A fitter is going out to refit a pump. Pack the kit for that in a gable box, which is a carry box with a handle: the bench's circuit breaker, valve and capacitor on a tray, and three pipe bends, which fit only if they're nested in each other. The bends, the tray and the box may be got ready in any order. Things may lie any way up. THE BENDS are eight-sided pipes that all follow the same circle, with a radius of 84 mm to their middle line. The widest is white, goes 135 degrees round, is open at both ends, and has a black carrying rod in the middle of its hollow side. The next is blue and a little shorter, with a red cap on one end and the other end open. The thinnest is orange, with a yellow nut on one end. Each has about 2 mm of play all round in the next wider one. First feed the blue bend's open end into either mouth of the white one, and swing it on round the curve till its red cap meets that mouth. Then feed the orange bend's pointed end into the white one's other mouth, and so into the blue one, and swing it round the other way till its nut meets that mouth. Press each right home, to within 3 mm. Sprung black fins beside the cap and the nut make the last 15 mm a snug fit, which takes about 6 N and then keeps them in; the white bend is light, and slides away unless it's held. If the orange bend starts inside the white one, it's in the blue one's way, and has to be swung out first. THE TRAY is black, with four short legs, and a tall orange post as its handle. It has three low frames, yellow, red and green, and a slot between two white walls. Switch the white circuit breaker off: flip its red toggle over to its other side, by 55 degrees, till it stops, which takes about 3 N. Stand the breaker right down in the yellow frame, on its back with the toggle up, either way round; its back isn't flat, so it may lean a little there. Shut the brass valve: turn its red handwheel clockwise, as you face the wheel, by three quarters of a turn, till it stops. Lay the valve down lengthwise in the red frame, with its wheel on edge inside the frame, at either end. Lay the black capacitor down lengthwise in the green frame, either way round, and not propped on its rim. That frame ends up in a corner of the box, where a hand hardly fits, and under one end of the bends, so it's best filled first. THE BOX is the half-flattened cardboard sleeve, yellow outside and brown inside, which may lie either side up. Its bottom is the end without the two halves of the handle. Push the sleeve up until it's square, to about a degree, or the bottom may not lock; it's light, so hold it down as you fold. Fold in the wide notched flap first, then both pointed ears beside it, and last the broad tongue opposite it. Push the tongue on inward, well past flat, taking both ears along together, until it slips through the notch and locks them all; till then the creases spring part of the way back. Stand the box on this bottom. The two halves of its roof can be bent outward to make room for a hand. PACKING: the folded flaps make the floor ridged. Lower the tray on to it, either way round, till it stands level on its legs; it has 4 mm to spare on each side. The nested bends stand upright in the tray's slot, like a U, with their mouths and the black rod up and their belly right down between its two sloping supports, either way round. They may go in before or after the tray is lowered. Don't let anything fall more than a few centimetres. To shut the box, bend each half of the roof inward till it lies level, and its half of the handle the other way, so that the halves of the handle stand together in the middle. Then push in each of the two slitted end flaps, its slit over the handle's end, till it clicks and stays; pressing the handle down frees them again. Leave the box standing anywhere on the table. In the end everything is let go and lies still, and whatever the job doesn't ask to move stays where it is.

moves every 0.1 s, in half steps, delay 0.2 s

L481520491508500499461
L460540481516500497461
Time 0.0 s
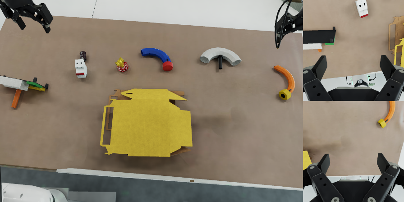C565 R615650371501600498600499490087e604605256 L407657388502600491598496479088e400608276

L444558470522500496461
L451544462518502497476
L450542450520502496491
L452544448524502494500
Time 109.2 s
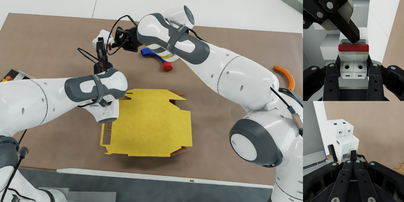C565 R463693402421559513558580486000e574632295 L453693409485501599500600499039e413609275

R497498456 L502498504
R497500462 L502498504
R500500476 L502498504
R501500486 L500498504
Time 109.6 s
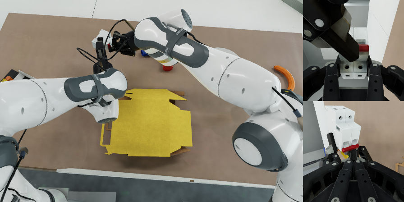C565 R461693397421560512558580486000e574630292 L452693409485501599500600499039e413609275

R503500492 L500498504
R504500498 L500498504
R500500500 L500498504
L500498504
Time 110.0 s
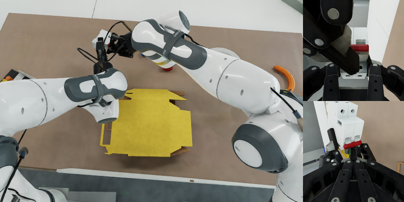C565 R459693395420560511558580486000e574630292 L453693409485501599500600499039e413609275

L500498504
R504500502 L500498504
R504500504 L498498504
R504500502 L498498504
R506502502
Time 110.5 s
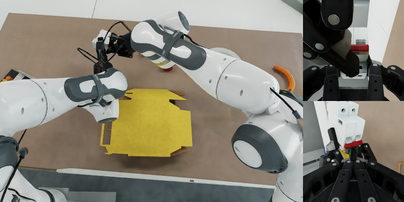C565 R459692395420559512558580487000e574630292 L453692409485501599500600499039e413609275

R506502502
R506502502
R506502500
R504500500
R504500498
R504500498
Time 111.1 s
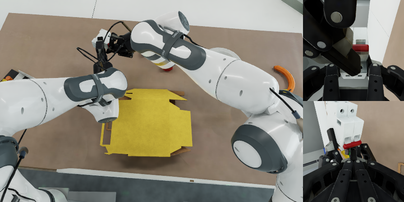C565 R459693396421559513558580486000e573630291 L452692410485500599500600500039e413609275

R504500498
R506500498 L504502500
R506500498
R506500498
R506500496
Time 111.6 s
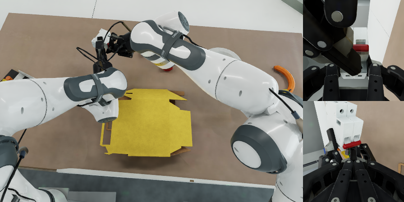C565 R459693396421559513558580486000e573630291 L452692410485500599500600500039e413609275

R506500496
R504500496
R504500496
R504500496
R506500496
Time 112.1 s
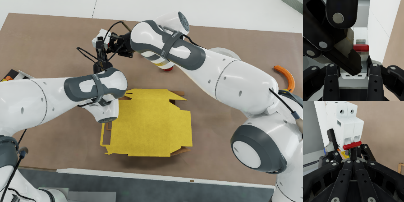C565 R459693396421559513558580486000e573630291 L453692410485500599500600500039e413609275

R506500496
R506500496
R506500496
R506500500
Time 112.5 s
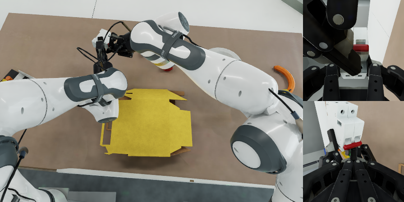C565 R459693396420559513558581487000e573630291 L453692410485500599500600500039e413609275

R506500506
R509500509
R509500513
R507500515
R508500519
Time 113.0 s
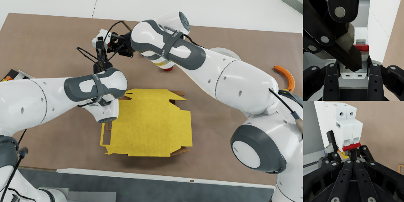C565 R459693397421559514558580486000e573630291 L453692410485500599500600500039e413609275

R506500524
R508500531
R511500539
R514500547
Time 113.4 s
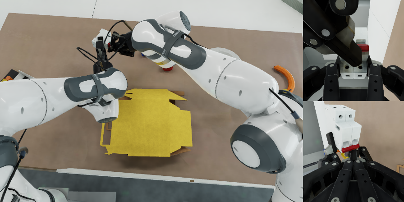C565 R460693398421559514558580486000e573630292 L453692410485500599500600500039e413609275

R516500553
R518500557 L502502498
R518500557 L506502496
R518500555 L510502493
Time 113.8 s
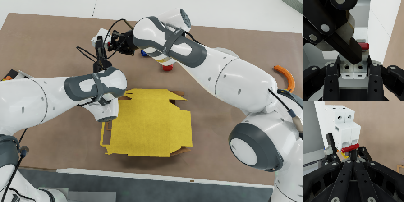C565 R460693399420559512558581486000e573631293 L452692410484500599500600500039e413609276

R516502549 L512502493
R516502549 L511502491
R518502549 L511502491
R518502547 L513502491
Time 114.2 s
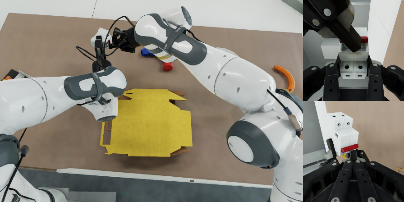C565 R461693402420559512557581486000e573633294 L451692411484500599500600500039e414609276

R517502545 L513504489
R519502545504504498500 L515504489
R519502543504504498500 L515504489
R519502543504504498500 L515504489
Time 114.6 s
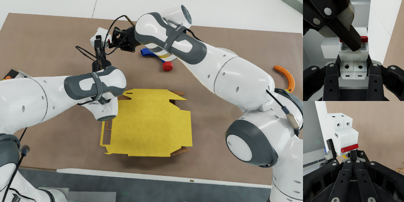C565 R461693403420558511557581487000e572634295 L451692411484500599499600500039e414609276

R519502541504504498500 L515502489
R519502541504504498500 L515502489
R524496524504502498500 L515502489
R527492506504498498500 L515504487
R531486490504496498500 L515504487
R534482473504494500500 L515504487
R558468471502494498500 L513502489
R578454472498496498500 L509502489
R572460472 L504500494
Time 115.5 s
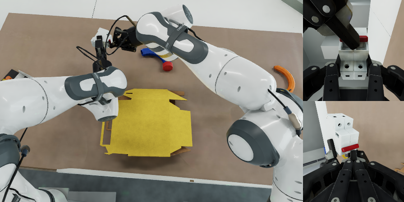C565 R462692402420558511557581489000e574633295 L452692411484500599499600500039e414609276

R581480480491500493500 L484498495499494488490
R587504487489502487500 L463496495498490478490
R594520495485504481500 L449496494496486470490
R602532500482508475540 L435496493493482466490
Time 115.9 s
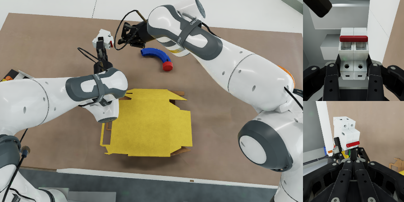C565 R472686402420559511558580488000e578628292 L453693410485500599501600500039e414609276

R605534504480510473540 L429494491493480464490
R605536504480510473540 L427490488493478464490
R580526498484508479540 L441488484494482470490
R580526500484508479540 L442488482494482470490
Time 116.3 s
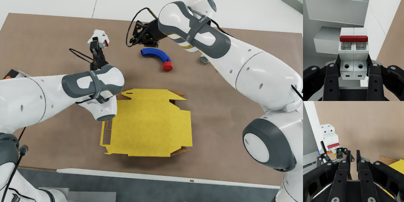C565 R485690405426567510565574481019e581626291 L446694411480504598514599499039e413609276

R584528502484510477532 L440488480494482468490
R597530505482510475520 L434490481495480466490
R579522504484508479507 L444490482496484470490
R581522506484510479500 L442492480496482470490e444490482
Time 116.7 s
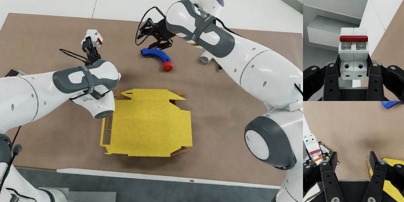C565 R495694408432573510569568475063e582626292 L441694411474507596524597499039e410608275

R585524510484512477500 L442494478496480468490e440492482
R593528515484512475500 L440496475495478464490
R575522512487510481500 L456500473494484470490
R577524516487510481500 L456502471494484470490
